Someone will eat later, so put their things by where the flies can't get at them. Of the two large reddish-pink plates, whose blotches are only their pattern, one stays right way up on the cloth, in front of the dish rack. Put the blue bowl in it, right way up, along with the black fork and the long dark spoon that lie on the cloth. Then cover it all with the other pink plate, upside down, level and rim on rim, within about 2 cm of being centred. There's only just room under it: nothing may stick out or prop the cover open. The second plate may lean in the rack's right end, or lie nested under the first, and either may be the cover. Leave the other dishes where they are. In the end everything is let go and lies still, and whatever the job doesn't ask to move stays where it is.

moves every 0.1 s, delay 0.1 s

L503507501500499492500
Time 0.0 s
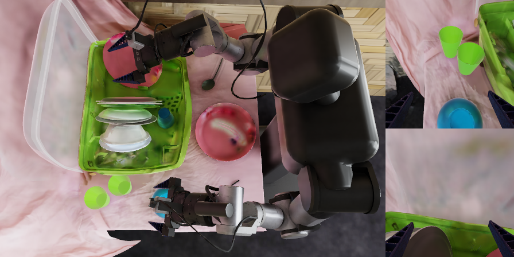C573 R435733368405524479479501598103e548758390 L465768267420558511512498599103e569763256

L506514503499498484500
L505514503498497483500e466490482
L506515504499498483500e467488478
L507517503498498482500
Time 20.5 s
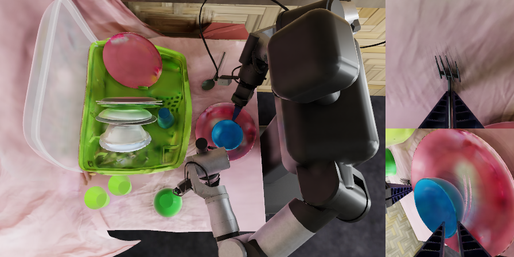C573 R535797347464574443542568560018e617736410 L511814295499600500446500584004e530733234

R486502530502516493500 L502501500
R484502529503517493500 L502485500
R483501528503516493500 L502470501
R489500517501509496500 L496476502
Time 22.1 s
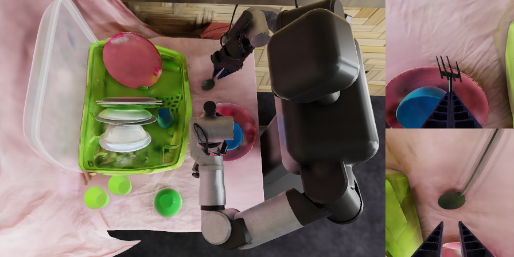C573 R520800391458590490591542493023e614745402 L512795320500600500405500531004e518727253

R501503527502517498500e502498501 L496503523500484500496
R500502523502514499500e501497506 L495502520500486501496e493492518
R501502518502510499500 L496501516500489500496e492488515
R500502510501506499500 L497500508499495500496
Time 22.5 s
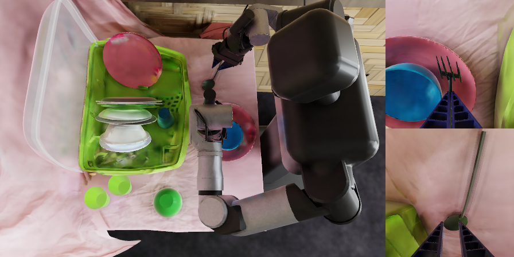C573 R521801400459591501588540475023e615745401 L511796329500600500401500511004e516727260

R500501509501505499500 L498500507500495500496
R499501511501506499500e499497508 L498500508500494501496
R500501511500506499500e500496510 L498500508500495501496e495492508
R500501508501504500500 L498500507500496500496e494489507
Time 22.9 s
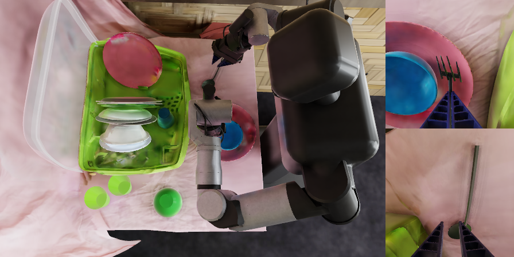C573 R520801404460592505586539468023e614745401 L511797332501600500400501503004e515726264

R500501508501504500500 L497500506500496500496
R500501507500504499500 L498500506500495500496
R500501508500504499500e499498506 L499500507500496500496
R499500507501503500500e500497507 L498500505500497501496
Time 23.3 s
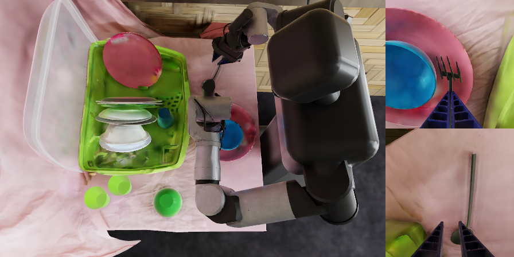C573 R521802406461592508584539463023e614745402 L510797334501600500400501497004e514724266

R500501504 L498499503e497493503
Le497493501
L497499499
L498499499
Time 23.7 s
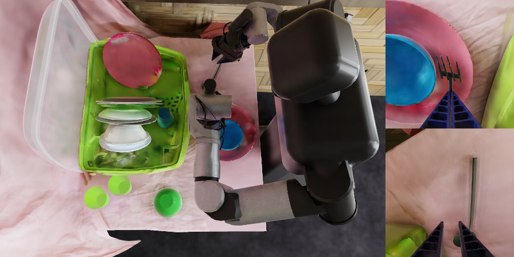C573 R521802407461592509584539463023e614744403 L510797335500600500400500496004e514723267

hold
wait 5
R505508493501500501496 L501512499
R511517485503500501500 L501524498
R512521481502499500492 L504525497
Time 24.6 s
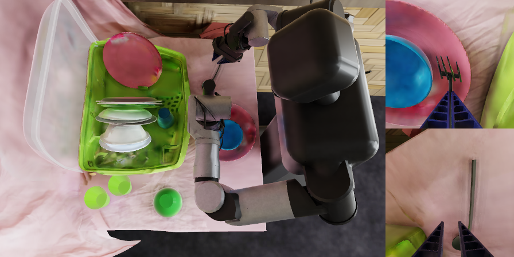C573 R523805406461591512584541464020e616743400 L509801334499600500400499495004e514724267

R509519482501499501494e512492492 L504518499
R504517491e505493504 L504513501
R500515496 L504511501
R496509500 L502506501500500499514
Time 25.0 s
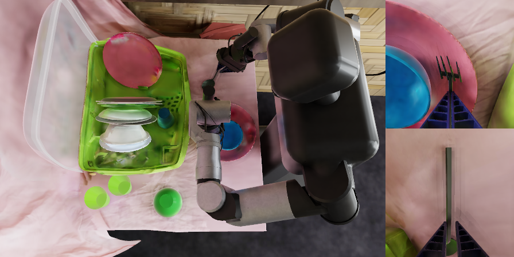C573 R524812402460591513584542465014e619742397 L510807334500600500400500495004e516727267

R497505500 L500503501
R498503500500500500493e498498510
R499503500500500500493e498497512 L501500502500501500494
R500503499 L501499502500501500492
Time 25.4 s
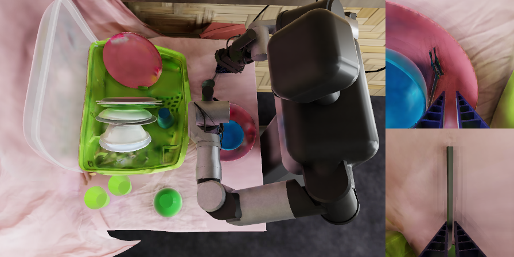C573 R523814402459590513584543465007e618742399 L510807334500600499400500495014e516727267

R500502499 L501499502500500500495
R501502499499500499493 L500487501
R502502499499500499493 L500475500
R502502500500501499494 L499472501
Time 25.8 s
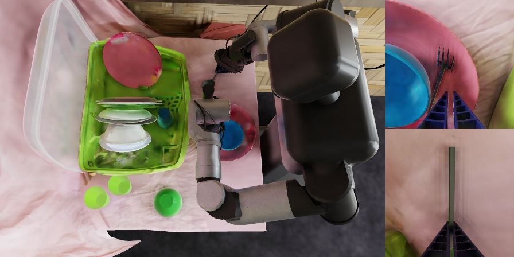C573 R523814402459590513584543466006e618742401 L510802334501600499400501495009e515726267

R502501500500501499494 L499477500
R502501500500500499494e500497506 L499481500
R501497499e500496508 L499490500
R501493499 L500497500
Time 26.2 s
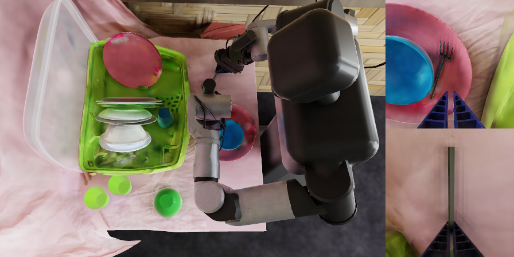C573 R523814402460591513584542465006e618741401 L510795334500600500400500495009e513722267

R499493499 Le497493499
R497492499 Le497492499
R498491500
R497490500
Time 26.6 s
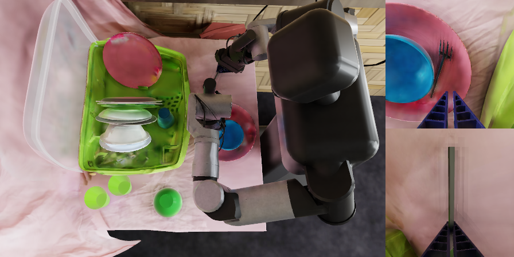C573 R524811401461591513584541466006e618741402 L510795334500600499400500495009e513720267

R498491500
R497491500
R497491500
R497493500
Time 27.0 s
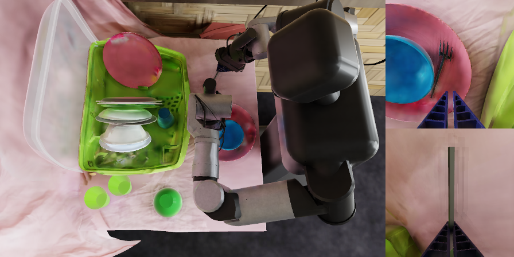C573 R524809401461591513584541465006e618741403 L510795334500600499400500495009e513720267

R497496500
R498497500
R498497500
R498497500
R498498501
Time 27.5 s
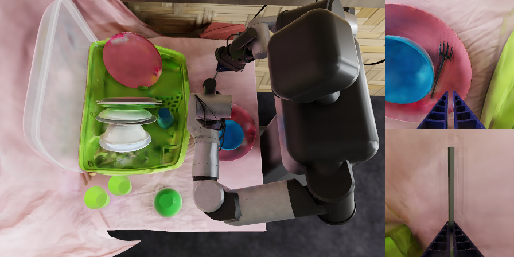C573 R523808401460591513584542465006e618741403 L510795334500600499400500495009e512720267

R498499501
hold
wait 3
R503493492492501497494 L502495494504507502500
R506486485485501494494 L503490488507514504500
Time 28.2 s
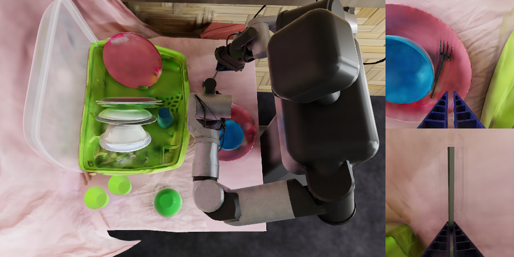C573 R524807398462592507585537462006e617740405 L510794333499600502400499499009e513719263

R505481487484500494494 L505489486508516505500
R505482486484501494494 L506488488508516504500
R505483487484501493494 L507488487508516504505
R506483487483501493494 L506488487508516505505
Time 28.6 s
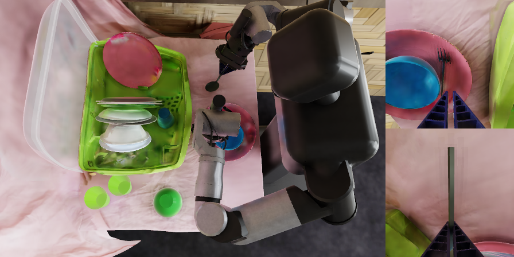C573 R527799391472594483587518455006e613738413 L512789327494599514403491523010e514717249

R506484488485500494494 L506488486508516505505
R506486488486499495494 L505488487508515504500
R505489486489496499494 L505488487508515504500e517499466
R505491487492494501494e501502497 L506488487508516504500e519499466
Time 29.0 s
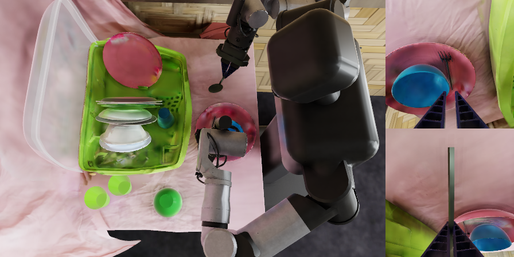C573 R529793384478590463589504456006e611737417 L514785321492596527412481544014e519714235

R506493486494492504494 L507489486508515505505
R504496486496490507494 L506489486507514506505
R505498485498488510494 L508490486507514507500
R505499484499486512494 L507490486507514508500
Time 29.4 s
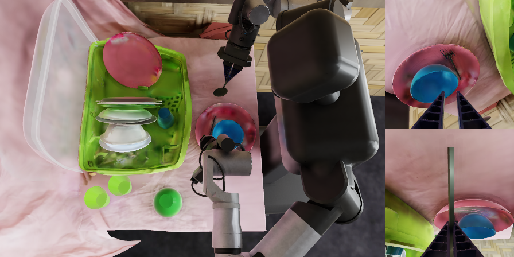C573 R531791379475585454595511470006e613737414 L516780316491592539426468559019e529711221

R506499483500486512494 L509492485507514508500
R505499483500487511494 L509492485507513509500
R505499483500487511494 L510493485506512510500
R505499483500486512494 L510493485506513510500
